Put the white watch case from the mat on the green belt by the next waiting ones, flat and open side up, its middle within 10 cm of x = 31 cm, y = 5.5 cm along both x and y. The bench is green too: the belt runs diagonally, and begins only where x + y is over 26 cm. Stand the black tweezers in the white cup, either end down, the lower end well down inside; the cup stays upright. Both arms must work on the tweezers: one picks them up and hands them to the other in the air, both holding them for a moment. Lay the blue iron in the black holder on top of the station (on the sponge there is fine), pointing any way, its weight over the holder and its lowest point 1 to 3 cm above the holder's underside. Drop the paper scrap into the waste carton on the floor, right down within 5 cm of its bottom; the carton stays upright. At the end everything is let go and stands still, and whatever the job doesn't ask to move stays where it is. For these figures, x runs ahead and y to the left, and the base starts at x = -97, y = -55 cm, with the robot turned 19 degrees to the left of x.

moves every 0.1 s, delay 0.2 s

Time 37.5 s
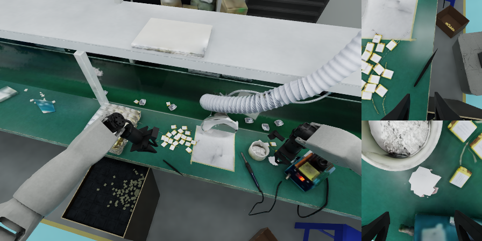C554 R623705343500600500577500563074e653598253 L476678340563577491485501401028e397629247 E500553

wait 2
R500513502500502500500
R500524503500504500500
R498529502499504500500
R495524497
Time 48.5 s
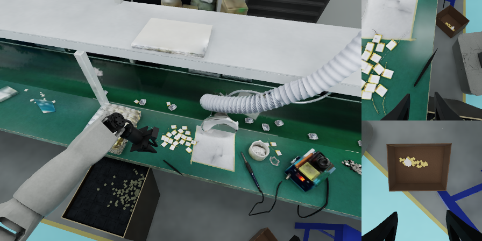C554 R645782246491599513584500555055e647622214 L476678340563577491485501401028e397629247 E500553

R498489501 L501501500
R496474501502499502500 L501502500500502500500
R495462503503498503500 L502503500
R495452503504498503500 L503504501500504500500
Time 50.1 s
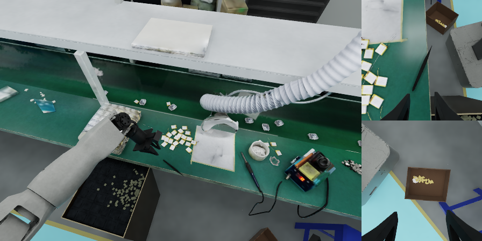C554 R633733248476594525579504561055e670580208 L478685340561577480470500405028e401630253 E500553

R466439523507496507500 L506513504501511500500
R469441529507496506500 L509514504501512500500e512497520
R465448534507497506500 L510513504500511500500e511495521
R459454535507497506500 L507510506500511500500
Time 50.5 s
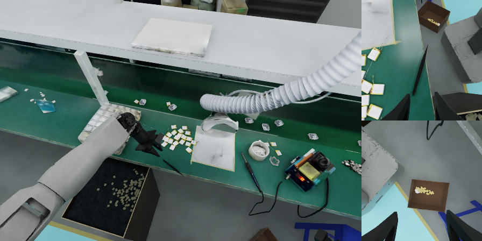C554 R625713254469590531576504565055e673566206 L480690340558577473457500410028e406631257 E500553

R454462539507496506500 L505508507501510499500
R451467542507496506500 L507509505501509499500
R449474546507497506500 L507511501500509500500
R446479547507497507500 L506511500500509500500e507493516
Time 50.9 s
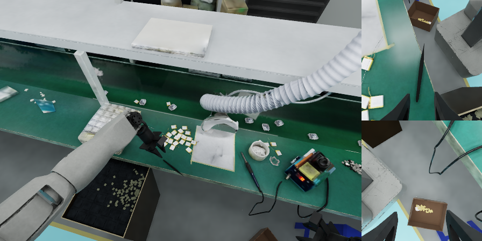C554 R610696269462584537573503569055e674560206 L483694341553577464444500417028e410630264 E500553

R443484547506497507500 L506512501500505500500e503492514
R443486547506497507500 L503511504
R443487548506497507500 L502508507
R443487548506497506500e486551515 L503511502
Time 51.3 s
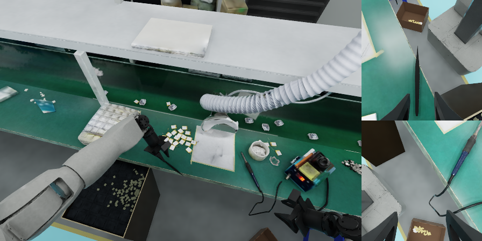C554 R592688287454578543570502572055e673569211 L486700339549576458436499423028e414629268 E500553

R444487548506497506500e483553515 L504511500
R442490546505496506500e479556517 L506510498e502498505
R442495538503497506500e477555519 L505509498e500497505
R443492537504497507500e476550521 L501508499
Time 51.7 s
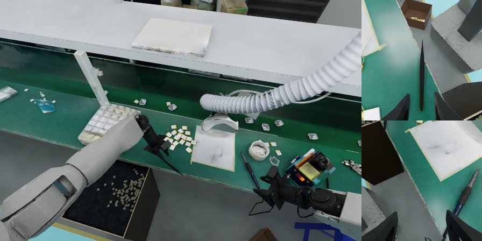C554 R575682306448571548567499574055e669584217 L486704341550577459437500423028e416629269 E500553

R456491532504497506500 L499503504
R470492526503498504500 L500502503
R483495518 L501502501
R488496512 L501502501
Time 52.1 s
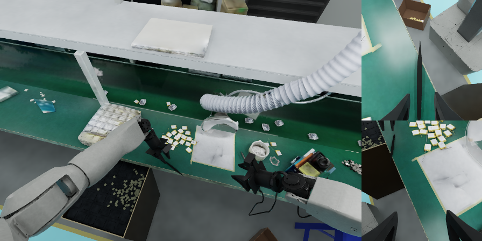C554 R556680318441565548564501577055e661600224 L487707339549576458436499423028e416629270 E500553

R493498506
R496498503 Le498497503
R499499502 Le498497503
hold
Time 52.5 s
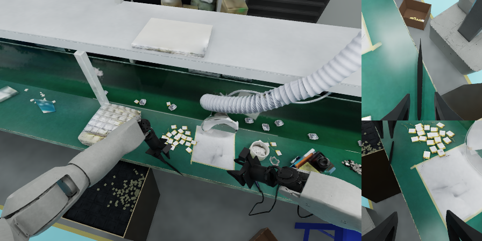C554 R553679322441564548563500577055e659604226 L487708340549576459436499423028e416629270 E500553

R499499502 L500498502
R499499501
R499499501
hold
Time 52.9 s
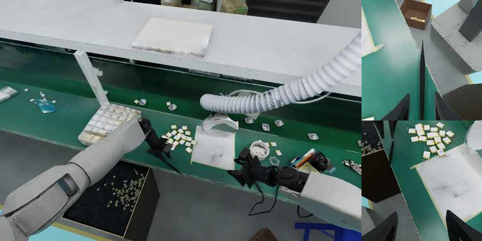C554 R553679322441564548563500577055e659604227 L488707340550576459436500423028e416628271 E500553

hold
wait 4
L502510498
L504517498501501500500
L505519496
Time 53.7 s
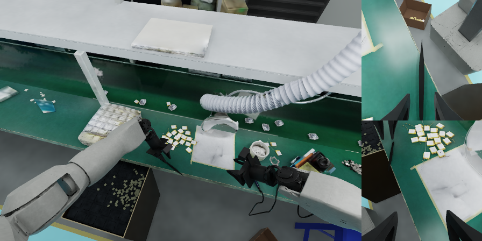C554 R553679322441564549563500577055e659604227 L487708340550577459436500423028e416628271 E500553

L508515496
L508512497
L506510497
L503510497
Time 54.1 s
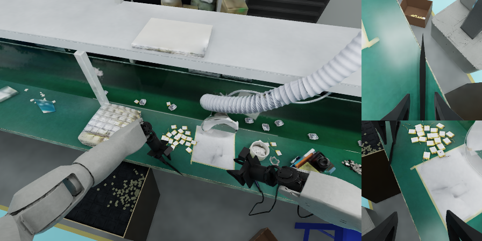C554 R553679322441564549563500577055e659604227 L488713340549577460436501423028e419629271 E500553

L502509497
L502507498
L502506498
L502506498
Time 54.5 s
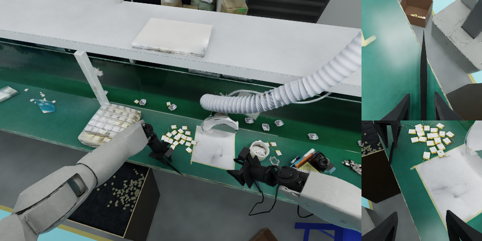C554 R553679322441564549563500577055e659604227 L489716340549577460436501423028e421630272 E500553

L502506498
L502505498
L502503498
L502502498
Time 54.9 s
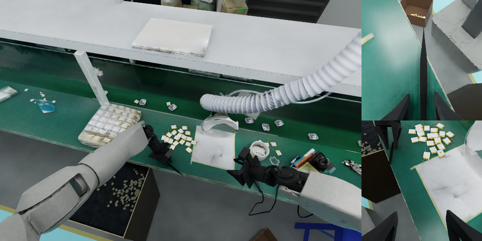C554 R553679322441564549563500577055e659604227 L489718340549577460436501423028e422631272 E500553

L502501498
L502501499
L501502499
L502501498
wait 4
L500501499500500500472
L500501499500500500472
L499501498499501501485
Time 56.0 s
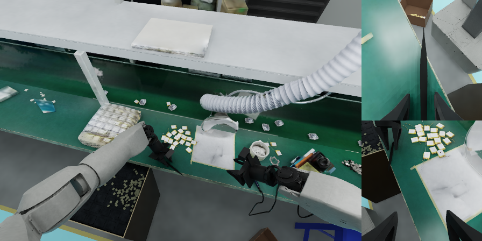C554 R553679322441564549563500577055e659604227 L489718340550577460436502423021e422631272 E500553

L499501499499501501491
L499501499500501500491
L500500500500500500491
L500495500
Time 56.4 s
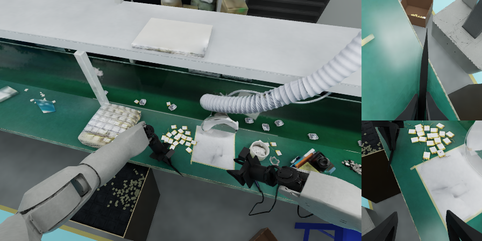C554 R553679322441564549563500577055e659604227 L490718340550577460436501423009e423631272 E500553

L499490500
L501475500499500498491
L500462504498499497491
L510453506498499497491
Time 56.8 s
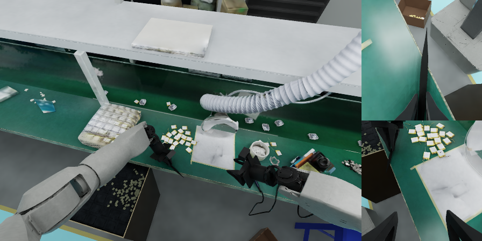C554 R553679322441564549563500577055e659604227 L491717338549577458435500424009e422631271 E500553

L521451507499499497491
L543458507499499495491
L558468505498500494491
L566478502498500495491
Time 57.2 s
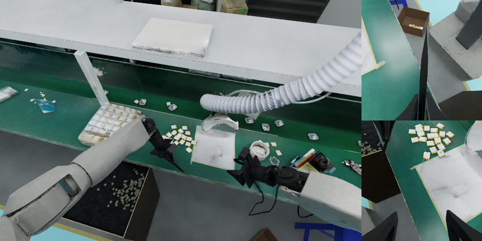C554 R553679322441564549563500577055e659604227 L495702337551573455436498423009e418629271 E500553

L568481501498500495491
L560484501498500495491e531499517
L553485502498500496491e528497516
L538486506499500498491
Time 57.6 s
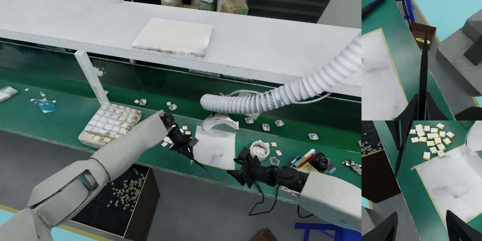C554 R553679322441564549563500577055e659604227 L519694336556568453436499424009e429630276 E500553

L529485511500499497491
L519489508
L513493505
L506494504
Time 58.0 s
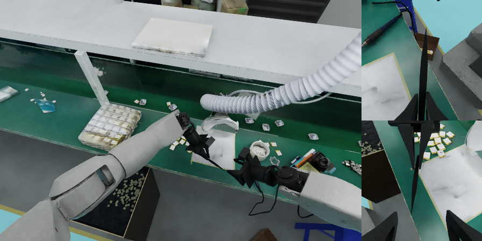C554 R553679322441564549563500577055e659604227 L534691335557565450435500424009e438630279 E500553

L502496505
L500496505
L500496505
L500496505
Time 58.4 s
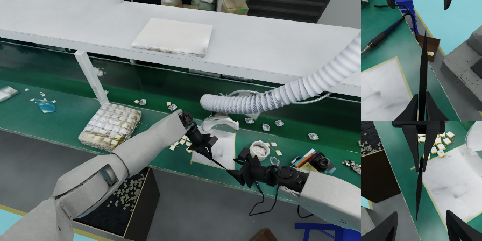C554 R553679322441564549563500577055e659604227 L536690335558565450435500424009e439630280 E500553

L500496505
L500497503
L500498503
L500498502
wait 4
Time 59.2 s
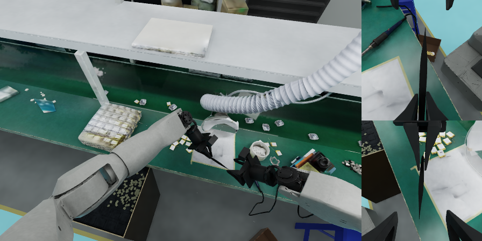C554 R553679322441564549563500577055e659604227 L536690336558565451435500424009e439630280 E500553

R497504503501500500478
R494507505501500500478
R487515509500500501490
R482521512
R480522512
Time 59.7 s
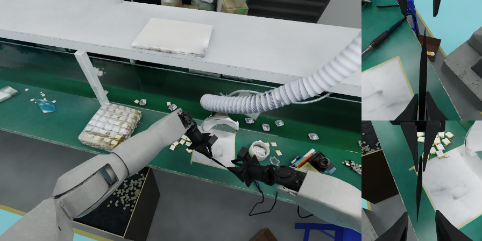C554 R552681324441564549564499577032e657606228 L536690336558565451435500424009e439630280 E500553

R481518510
R487511508
R492508505
R497504502
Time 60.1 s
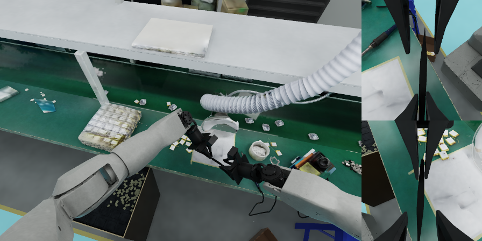C554 R545688328440563549564500577033e651614231 L536690336558565451435500424009e439630280 E500553

R500502500
hold
hold
hold
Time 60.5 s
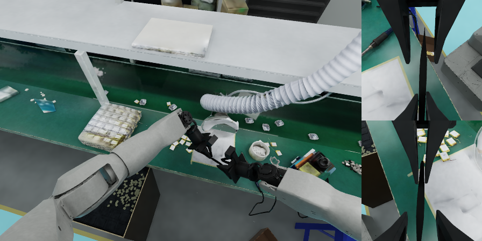C554 R544690329440563549564500577033e650616232 L536690336558565451435500424009e439630280 E500553

R500501499500500500467
R500500500500500500467
R500500500500500500482
R500500500500500500491
R500500500500500500491
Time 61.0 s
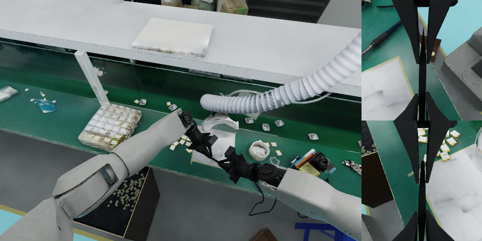C554 R544690329440563549563500577009e650616232 L537690336558565451436500424009e439630280 E500553

R499500500500500500491
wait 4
L500500500500500500536
L500500500500500500536
L500500500500500500529
L500501500500500500509
hold
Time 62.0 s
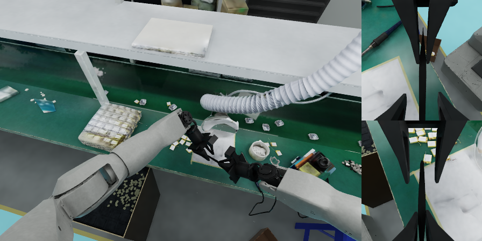C554 R544690329440563549564500577009e650616232 L537690336558565451436500424039e439630280 E500553

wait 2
R505499496 L498498502
R509498493499501499491 L495495504500499500500
R523496484497502497491 L489488508500496500500
R535496477496504495491 L481484512500494501500
R552496481494506494491 L469481509501491501500
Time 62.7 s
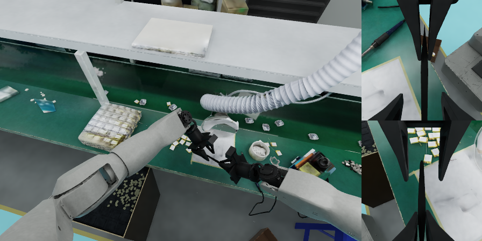C554 R545689328440564549564500577009e651614231 L536689337559564451436500423043e438630280 E500553

R562497488493506493491 L462481503501490501500
R568498508493506492491 L455485491500490501500
R544499511496504494491 L467498487500493502500
R542498522497505495491e505491499 L466503480499494502500
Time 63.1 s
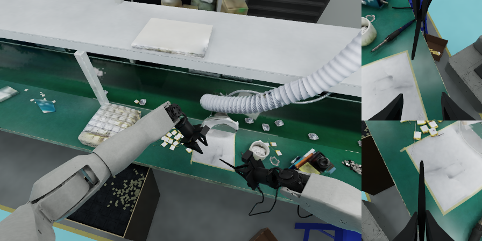C554 R564687321449572547569502573009e659603226 L526678341565565460446502416043e426628277 E500553

R522498512497503498491e501498499 L480500486499495501500
R538503519496504496491 L474494482500494500500
R527506509496502497491 L477498489500495501500
R540502521496505495491 L467494484500494501500
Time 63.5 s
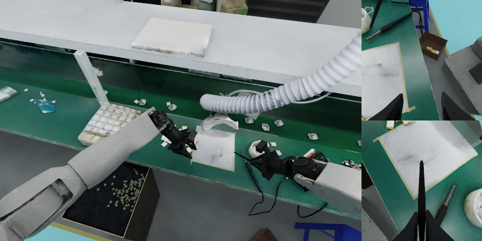C554 R578686329455577546573501569009e662598225 L515678334567565465454500411043e413628268 E500553

R527497517498503497491 L474500489500494502500
R536497524498504496491 L473498480500495501500
R545499527496505496491 L464498479500492501500
R549501528495506495491 L465495477500492501500
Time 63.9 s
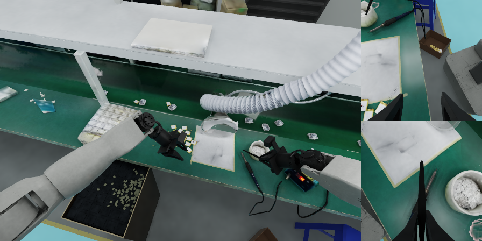C554 R590687334461581543575501566009e663597227 L505675331569566472461501408043e401625260 E500553

R545499528497505495491 L462499480499493502500
R527506519497503496491 L471500485499495502500
R515515512497503497491 L479498488499496501500
R504517504498502499491 L489499491500497500500
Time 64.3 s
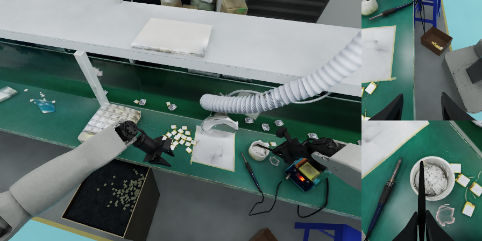C554 R608688344470586540580500561009e662596230 L492673324571567479471501404043e389621250 E500553

R498515499498501499491 L492499495
R499508499 L495501496
R500504500 L498501498
R501501500
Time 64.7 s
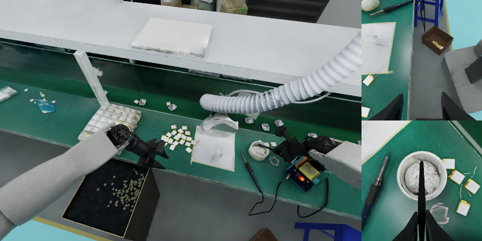C554 R610693346472588539581499559009e660599233 L488672321572567481474501403043e385619246 E500553

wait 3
R500510501
R499517503499501501491
R497519503
R494514501
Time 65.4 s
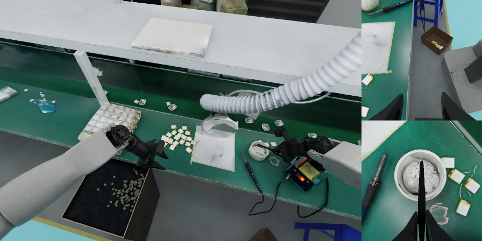C554 R611695346473588539581499558009e660600233 L488672321572567481474501403043e384618246 E500553

R496510501
R497509500
R499509501
R498509500
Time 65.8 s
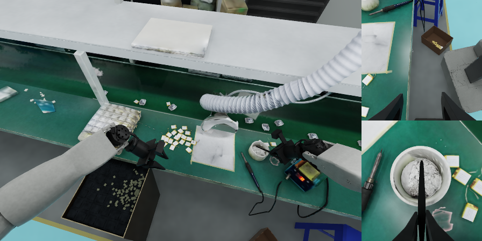C554 R611700347473588538582500558009e657603235 L488672321572567481474501403043e384618246 E500553

R497509499
R496508499
R497507499
R498505498
